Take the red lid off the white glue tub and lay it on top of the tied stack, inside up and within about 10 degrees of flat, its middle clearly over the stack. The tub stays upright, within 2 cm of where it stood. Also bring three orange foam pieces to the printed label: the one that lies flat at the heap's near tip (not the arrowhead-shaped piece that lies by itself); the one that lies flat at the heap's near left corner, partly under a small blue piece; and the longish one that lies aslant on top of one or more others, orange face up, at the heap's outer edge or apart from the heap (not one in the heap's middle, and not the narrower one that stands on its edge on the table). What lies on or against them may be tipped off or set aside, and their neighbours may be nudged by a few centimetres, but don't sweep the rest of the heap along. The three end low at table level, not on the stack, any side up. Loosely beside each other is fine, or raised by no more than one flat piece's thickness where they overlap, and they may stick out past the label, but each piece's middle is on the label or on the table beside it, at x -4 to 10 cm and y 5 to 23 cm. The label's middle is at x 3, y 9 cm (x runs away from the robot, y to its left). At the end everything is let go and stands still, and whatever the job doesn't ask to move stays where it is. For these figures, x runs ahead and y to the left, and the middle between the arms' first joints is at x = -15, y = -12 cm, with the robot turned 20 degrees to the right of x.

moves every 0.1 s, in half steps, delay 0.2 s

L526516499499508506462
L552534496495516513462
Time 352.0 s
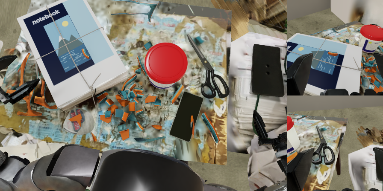C576 R584632275488527595599503511081e558639209 L432614296568526569572496430082e426622233

L570544496494522519476
L572544496494524521495e502496482
L572546496494524521500e498490484
L576542495496526519500
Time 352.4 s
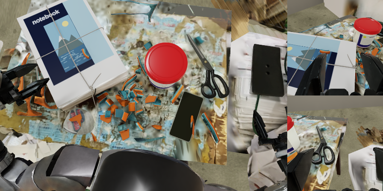C576 R584632275488527595599503511081e558639209 L440619295572533561565498424045e426624232

L578540497498526518500
L574544496496524519500
L572546494496524519500
L570546496496524521500
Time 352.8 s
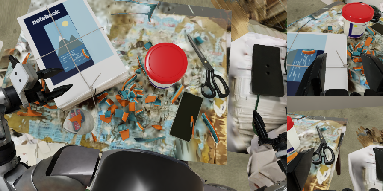C576 R584632275488527595599503511081e558639209 L453627294576544549553502416045e426623231

L570546496494524521500
L570546496494522521500
L570548494492522519500
L570550494494522519500
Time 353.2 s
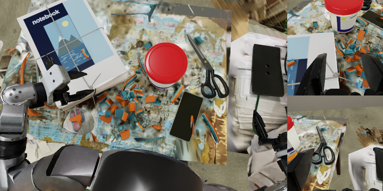C576 R584632275488527595599503511081e558639209 L465635293576554536540505408045e426623235

L568550492492522519500
L568552492492520519500
L568552492492520519500
L567554490490522519500e513486575
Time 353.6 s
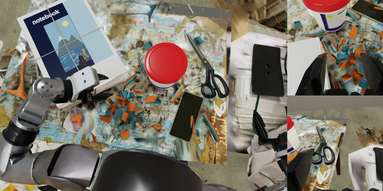C576 R584632275488527595599503511081e558639209 L478643293574563523525506403045e425621244

L565556489490522521500e521492580
L565558485486522520500
L558558483486518520500
L537546486490512515500
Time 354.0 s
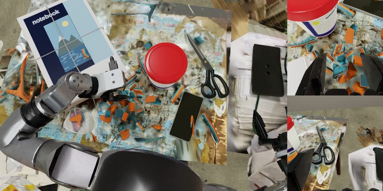C576 R584632275488527595599503511081e558639209 L491650293569572512511506401045e428620257

L525540493494510515500
L526530499497508512500
L530522503499510510500
L522520501499508510500
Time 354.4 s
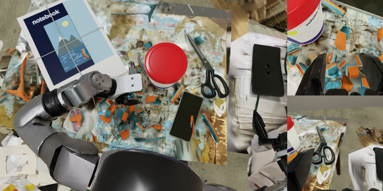C576 R584632275488527595599503511081e558639209 L499657290564577501501500400045e434623267

L519516504501506508500
L517512504503504506500
L515508506503504506500
L515504506502504504500
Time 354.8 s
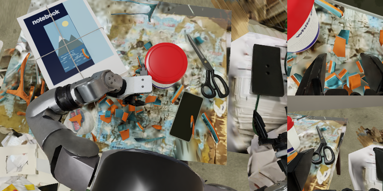C576 R584632275488527595599503511081e558639209 L503661290560580496496498400045e439625272

L515502506502504504500
L515502506502504504500
L511500509504504502500
L507498507
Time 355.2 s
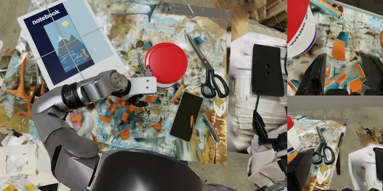C576 R584632275488527595599503511081e558639209 L505662290557582494494497400045e442626274

L507494507
L507492507
L507492507
L507492507
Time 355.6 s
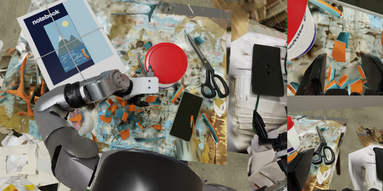C576 R584632275488527595599503511081e558639209 L505663290556583493493497400045e443626274

L505494507
L502496504
L502498502
hold
hold
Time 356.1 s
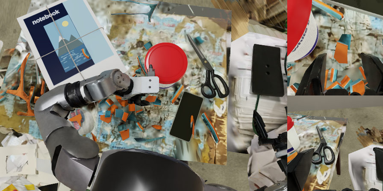C576 R584632275488527595599503511081e558639209 L506663290557582495493499400045e443626275

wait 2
L502516500
L502532500
L500544500
L498544502
L500534500
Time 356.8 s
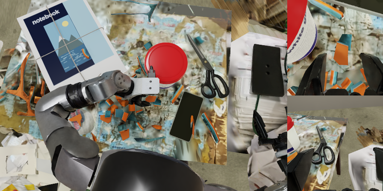C576 R584632275488527595599503511081e558639209 L506665290557582494492499400045e443627274

L500526500
L500516498
L498512498
L498508498498500502467
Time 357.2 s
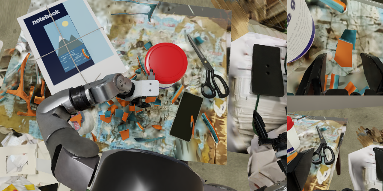C576 R584632275488527595599503511081e558639209 L507671291557582495492499400045e444629273

L498506498498500500467
L498504498498500500481
L500502498500500500489
L498502498500498502489
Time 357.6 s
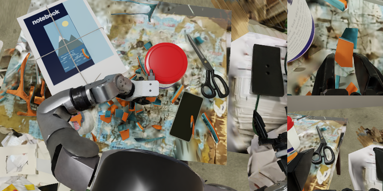C576 R584632275488527595599503511081e558639209 L507672291557582495492499400023e444629273

L498502498500498502489
L498490496
L500478498
L500452498
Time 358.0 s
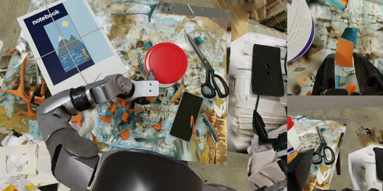C576 R584632275488527595599503511081e558639209 L506672291556583495492499400023e444629273

L500432500
L500450496
L500476496
L498494496
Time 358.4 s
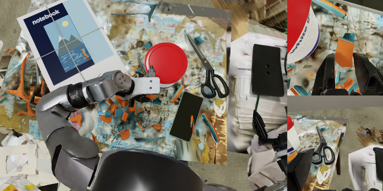C576 R584632275488527595599503511081e558639209 L507664291556583496493501400023e444627274

hold
hold
hold
hold
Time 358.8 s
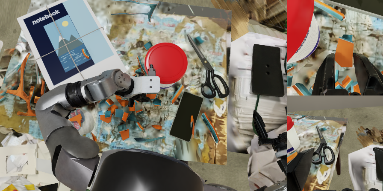C576 R584632275488527595599503511081e558639209 L506662291556583496493500400023e444626275

hold
hold
L474500487500506502490
L447500474500510504490
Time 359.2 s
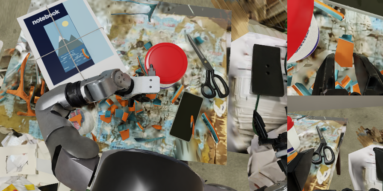C576 R584632275488527595599503511081e558639209 L506662291556583496493499400023e443625274

L431498464502512504490
L463494472502512498490
L465492474504512498490
L452494469504512500490
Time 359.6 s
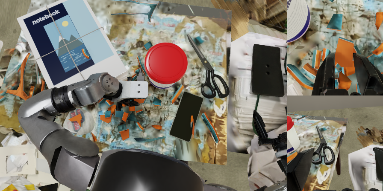C576 R584632275488527595599503511081e558639209 L496663287552585494490499401023e435621269

L431496464504514504490
L463492476504512498490
L467490480504512496490
L455492475504512498490
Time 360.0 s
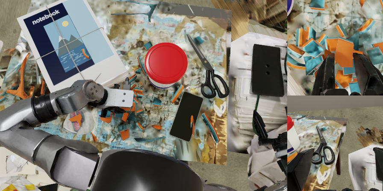C576 R584632275488527595599503511081e558639209 L485663281549587491484499401023e428612261

L432496467504512502490
L468488487507510495490
L483476506517514490490
L467476510519512492490e472548417
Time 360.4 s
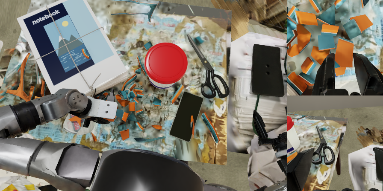C576 R584632275488527595599503511081e558639209 L473665272544588484479493403023e424600253

L425496478509512507490
L442498488509514511490
L444498486509512507490
L435502473503512508490
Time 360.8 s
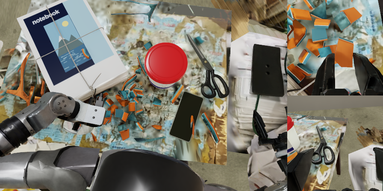C576 R584632275488527595599503511081e558639209 L467661271548587487473501404023e422602242

L419504463501512508490
L443502474503512508490
L441502475503512508490
L432504471501514508490
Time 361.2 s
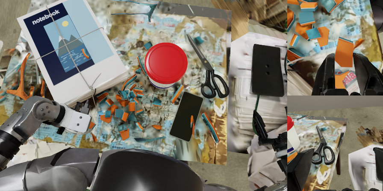C576 R584632275488527595599503511081e558639209 L457661267544589487467503406023e422603233

L416506465499516508490
L441506475499512506490
L437506481499514508490
L426508486501518512490
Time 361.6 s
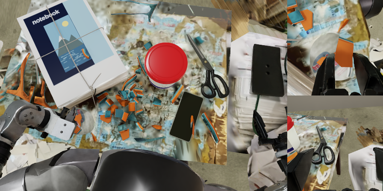C576 R584632275488527595599503511081e558639209 L446661264540591486458505409023e422604229

L414510488502522514490e497486523
L416512502502526516490e495488541
L423514511502528516490
L437514509499522512490
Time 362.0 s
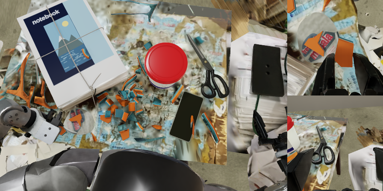C576 R584632275488527595599503511081e558639209 L435662264532594484446504416023e422604231

L448520500495516511490
L457524495495514511490
L461526492495512509490
L466524488493508509490
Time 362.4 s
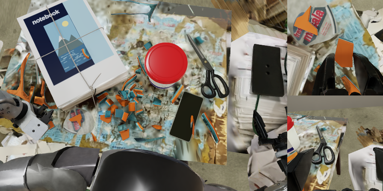C576 R584632275488527595599503511081e558639209 L425664269523596484434504425023e422605239

L476524483491504507490
L486524479491500505490
L490522481492500503490
L492520481494498501490
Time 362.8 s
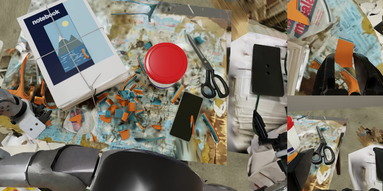C576 R584632275488527595599503511081e558639209 L422667271519597484430502429023e422608243

L492518483494498501490
L492514483494498503490
L492514485494498503490
L492514485494498503490
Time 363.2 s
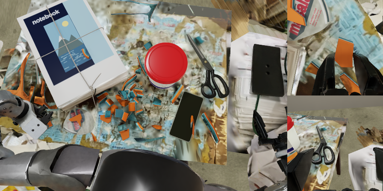C576 R584632275488527595599503511081e558639209 L421670270519597484430502429023e422610243

L492510487494498503490
L492508483492498503490
L494504483494498501490
L492504485
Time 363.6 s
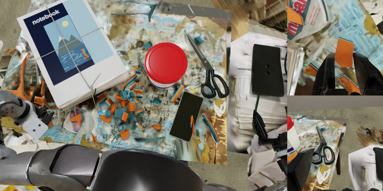C576 R584632275488527595599503511081e558639209 L421671270519597483430501429023e422612243

L494502487
L494504487
L497502490
L497502494
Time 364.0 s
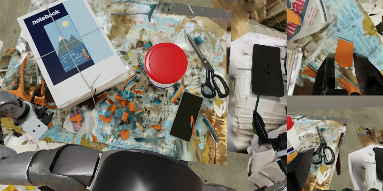C576 R584632275488527595599503511081e558639209 L421672270519597483430501429023e422612243

L497502494
hold
hold
hold
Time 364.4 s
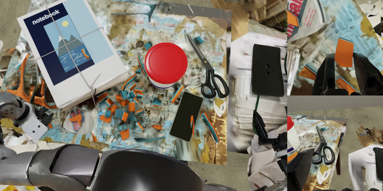C576 R584632275488527595599503511081e558639209 L421672269519597482430500428023e422612243

hold
L500500500500500500515
L500500500500500500516
L500500500500500500511
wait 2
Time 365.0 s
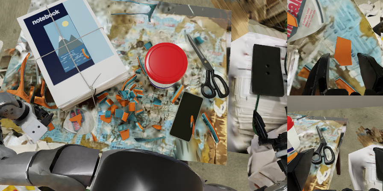C576 R584632275488527595599503511081e558639209 L421672269519597482430500428037e422612243

hold
hold
L507470487502512502519
L511440477504522502519
L524438477512534501511
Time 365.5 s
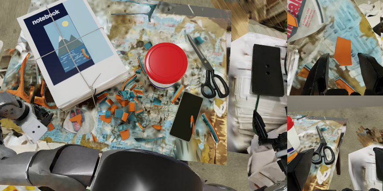C576 R584632275488527595599503511081e558639209 L420672268518596481430499429042e422611242

L533452486520542498500
L534466478520546500500
L529470471517548504500
L538476478515548504500
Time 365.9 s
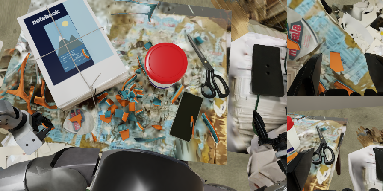C576 R584632275488527595599503511081e558639209 L424663260515597481418501443057e422605234

L545480485513548505500
L561488501513546505500
L572496512513542505500
L556500514508528503500e496486515
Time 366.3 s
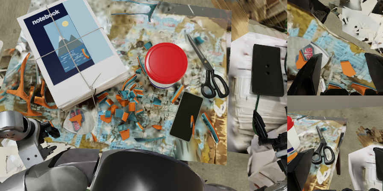C576 R584632275488527595599503511081e558639209 L431659256508599485405503469057e423605227

L557504520504522504500e494482533
L560508529504520504500
L575510540508520499500
L551508520504512500500
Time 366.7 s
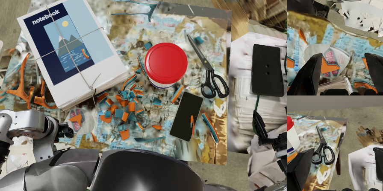C576 R584632275488527595599503511081e558639209 L441659260502599489401501489057e422603230

L550510518502510500500
L559512525502514500500
L566512535502516500500
L546512517500508500500
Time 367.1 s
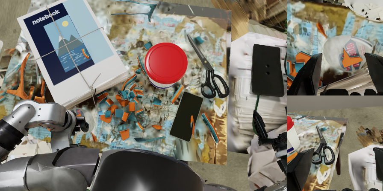C576 R584632275488527595599503511081e558639209 L452660265501600492400501500057e422601241

L538512512498504500500
L538510512500504498500
L534508518502506500500
L534508514502502496500
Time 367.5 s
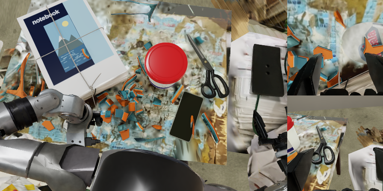C576 R584632275488527595599503511081e558639209 L460662270499600493400499510057e427594256

L530506515504502496500
L528502517503500494500e512504517
L522500516504500496500e501510508
L522496518506500497500
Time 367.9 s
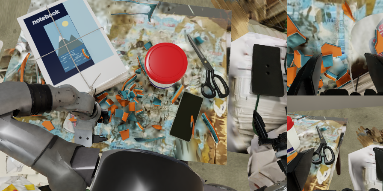C576 R584632275488527595599503511081e558639209 L465664271498600493401499514057e436585266

L520494520508504497500
L518496514
L513498511502500498500
L509498509e498510502
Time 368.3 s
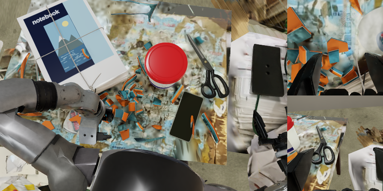C576 R584632275488527595599503511081e558639209 L468664274498600495401499516057e437587268

L507498507e494510499
L505496507
L505494507
L503496506
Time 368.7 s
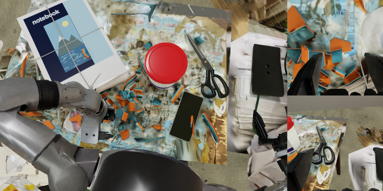C576 R584632275488527595599503511081e558639209 L469664274499600494401500516057e437588269

L500496504
hold
hold
hold
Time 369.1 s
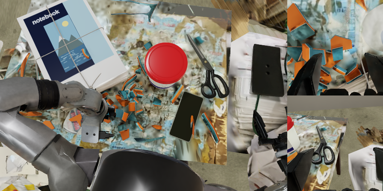C576 R584632275488527595599503511081e558639209 L469664275499600495401500516057e437588269

hold
hold
L500518498
L500536496
L500544502
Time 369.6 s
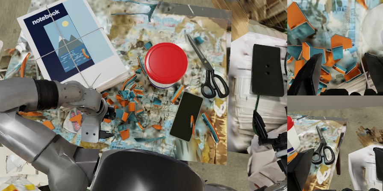C576 R584632275488527595599503511081e558639209 L469664274499600495401500515057e437588269

L506538513508502499500
L509526523512504497500
L509516527512504497500
L509506525510504497500
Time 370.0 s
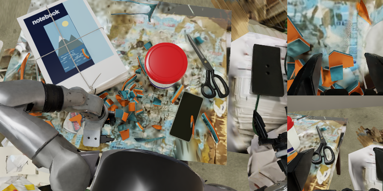C576 R584632275488527595599503511081e558639209 L468672271498599490401500515057e437594270

L506504513506502499500
L505500511506502499460
L503500508504502500460
L501500506504502500474
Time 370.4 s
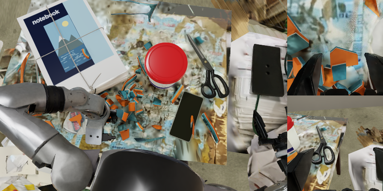C576 R584632275488527595599503511081e558639209 L469674273499600493401500515050e436598270

L498500502502502500482
L498500500502502500482
L498500500500502500482
L499494494492500499490
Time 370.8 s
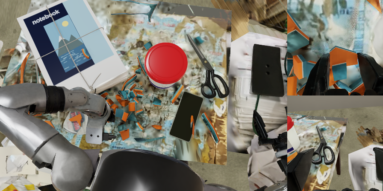C576 R584632275488527595599503511081e558639209 L470674274499600495401500516035e436598270

L501486490484500498490
L502478486475498497490
L502476484472498497490
L502472484468498498490
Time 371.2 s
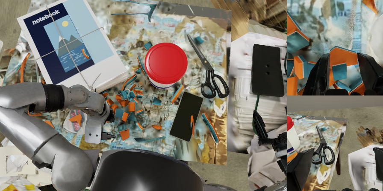C576 R584632275488527595599503511081e558639209 L469673273499599490402501517035e436598270

L504470485467498496490
L507476493477500495490
L511484505491500495490
L509492507
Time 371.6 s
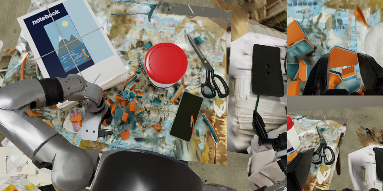C576 R584632275488527595599503511081e558639209 L469669270500596472401505515035e436599270

L509496505
L506498501
L504500500
hold
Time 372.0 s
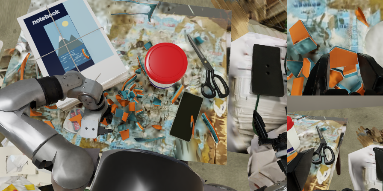C576 R584632275488527595599503511081e558639209 L469667271502596471401506516035e435600270

hold
hold
hold
L480486484504498502490
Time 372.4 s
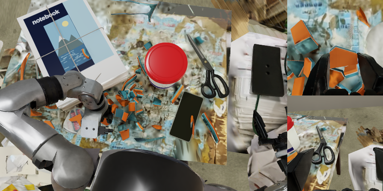C576 R584632275488527595599503511081e558639209 L470667270502595470401507515035e435599269

L460470466506498501490
L451464459508498501490
L444478468512500501490
L433492475514500502490
L427502480513500505490
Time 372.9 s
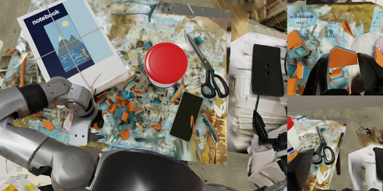C576 R584632275488527595599503511081e558639209 L462662266502597474401506512035e430594261

L424512488513500505490
L423518495512498503490
L423520499513496505490
L445516498509498505490
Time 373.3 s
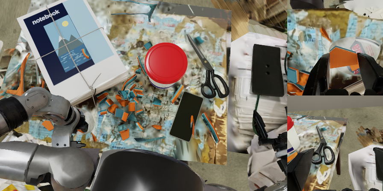C576 R584632275488527595599503511081e558639209 L451662264502599483401504510035e426588252

L458520499505500506490
L466524500504500504490
L464526500504498504490
L470522499
